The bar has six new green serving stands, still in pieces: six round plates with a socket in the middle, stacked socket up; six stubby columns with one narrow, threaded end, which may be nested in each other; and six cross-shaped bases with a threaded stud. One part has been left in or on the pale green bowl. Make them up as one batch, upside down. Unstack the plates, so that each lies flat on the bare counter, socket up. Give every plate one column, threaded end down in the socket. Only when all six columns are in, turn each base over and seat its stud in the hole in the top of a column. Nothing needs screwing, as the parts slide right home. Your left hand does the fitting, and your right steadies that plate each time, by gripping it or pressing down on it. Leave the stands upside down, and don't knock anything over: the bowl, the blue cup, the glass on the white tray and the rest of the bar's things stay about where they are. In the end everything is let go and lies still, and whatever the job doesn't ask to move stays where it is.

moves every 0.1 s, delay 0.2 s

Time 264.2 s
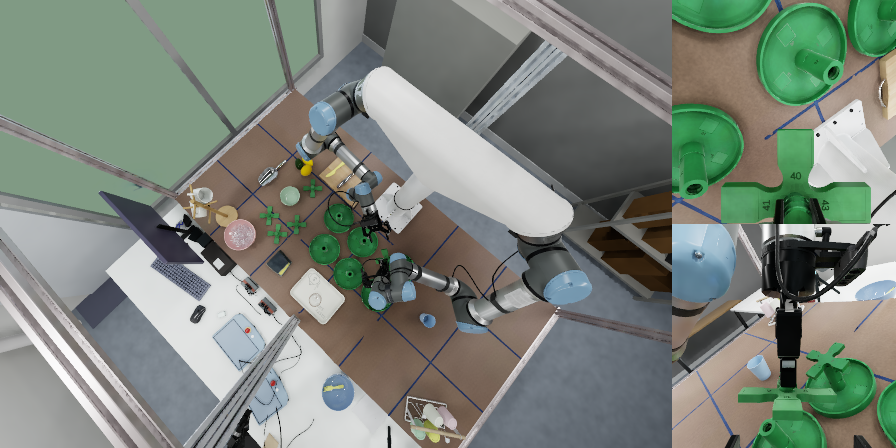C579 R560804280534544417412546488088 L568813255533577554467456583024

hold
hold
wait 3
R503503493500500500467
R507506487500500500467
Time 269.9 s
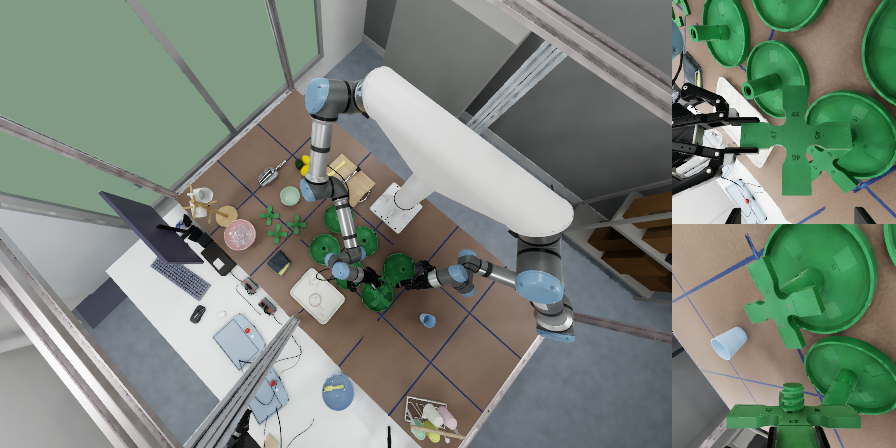C579 R563819229576562480475555579033 L583809220435571473576562480088

hold
hold
hold
L495506499500500500466
L490512497500500500466
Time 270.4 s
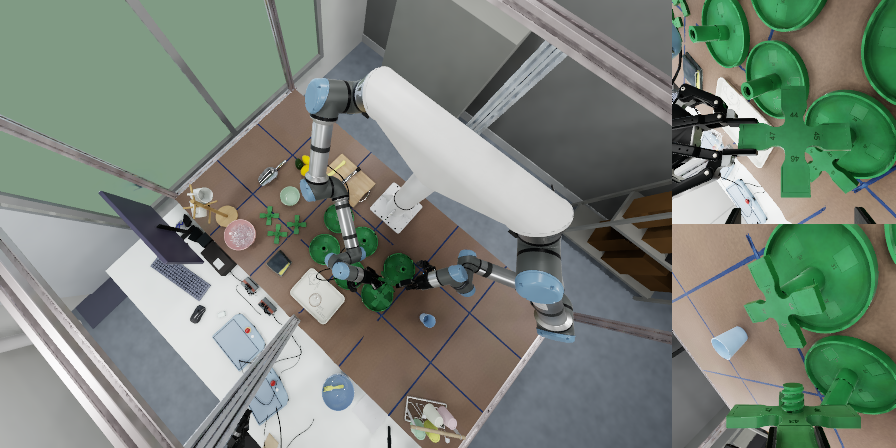C579 R563819229576562480475555579033 L583809220435571473576562480088

L483520494500500499466
L477526492
L475527490500500500481
L474527490500500500495
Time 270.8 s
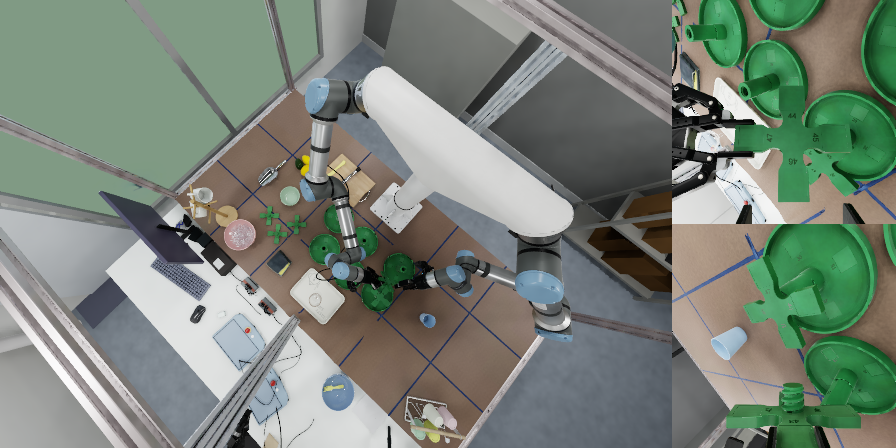C579 R563819229576562480475555580033 L580813219435571473576562480059

L478522491
L482517493
L488510496
L492505498
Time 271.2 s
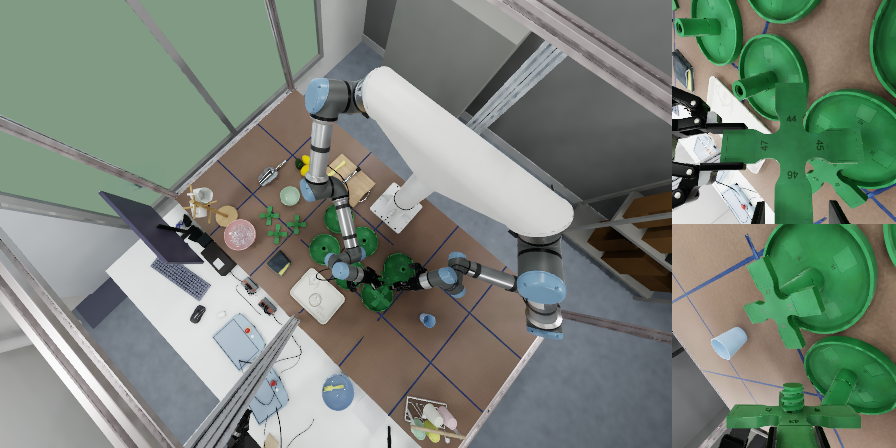C579 R563819229576562480475555580033 L575820217435571473576561480054

L496502499500500500460
L497500499500500500460
L498499499500500500460
hold
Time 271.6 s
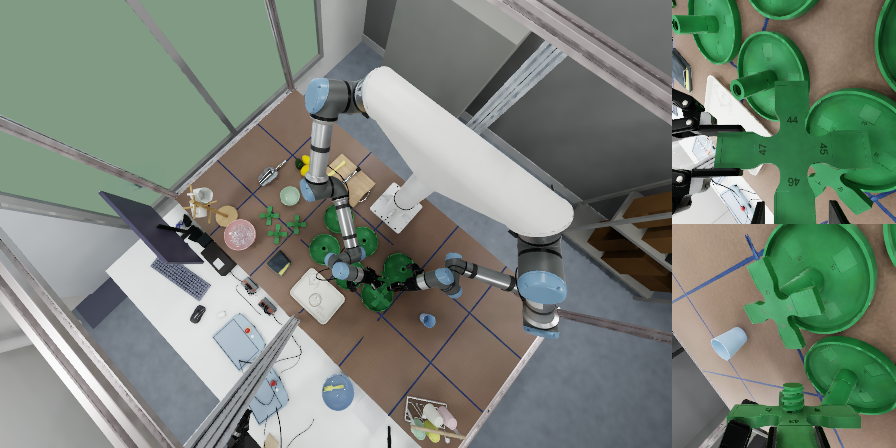C579 R563819229576562480475555580033 L573821217435572473576561480047

L499499500500500500460
L500500499500500500468
R500500500500500500523 L500500500500500500468
R500500500500500500524 L501500500500500500468
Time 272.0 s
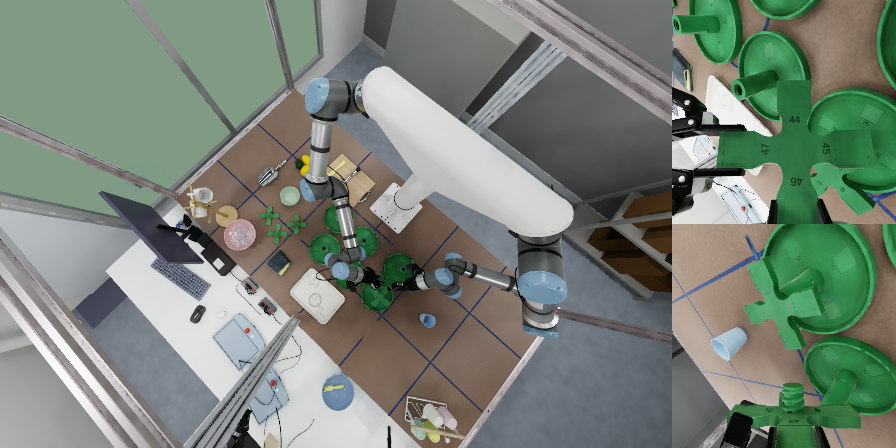C579 R563819229576562480475555580033 L573821217435572473576561480033

R500500501500500500524
R500500501500500500523
R494495502500500500518 L507506498
R488490504 L514511497
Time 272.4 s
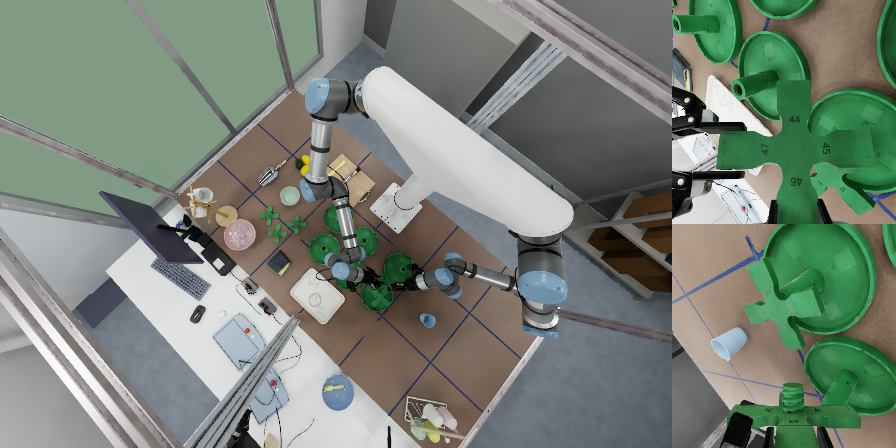C579 R563819229576562480475555580054 L573821217435572473576561480033

R482489510503501501460 L525515503505494495490
R477489516506501502460 L535517510510488490490
R495515523513502505460 L549516522520478480490
R513541528519504507490 L560514533527470471490
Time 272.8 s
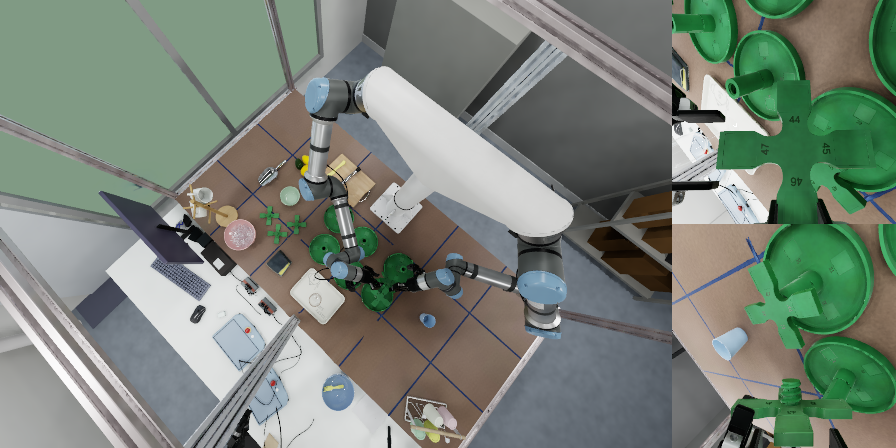C579 R559817231575563481475554581049 L578824217439575473579559485033

R532564533524505509460 L570513542533463464490
R546580536528506510474 L576511547537458460490
R552589538529506511484 L573516547536459462490
R556593539530506512484 L568520545533461464490
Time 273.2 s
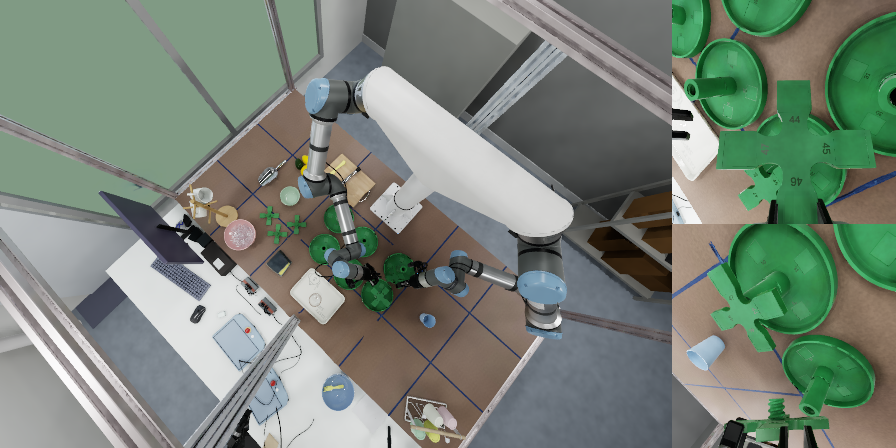C579 R563827237571570489476539589016 L591828224465591480591539516033

R556595538529506512500 L549526534524471474490
R557594536528505511500 L531530523516481483490
R549588529521504508500 L517527513509489490490
R542582522515503506500 L508522507504494495490
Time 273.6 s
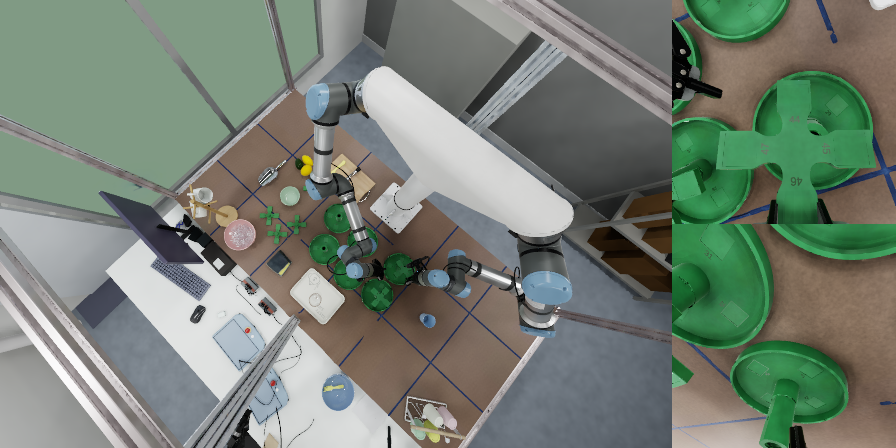C579 R578853247563577505479511597000 L607834233496600499587504549033

R530565515509502504500 L503515504502497498490
R521549509504501502500 L501509503
R514531505 L500505503
R508518502 L500503502
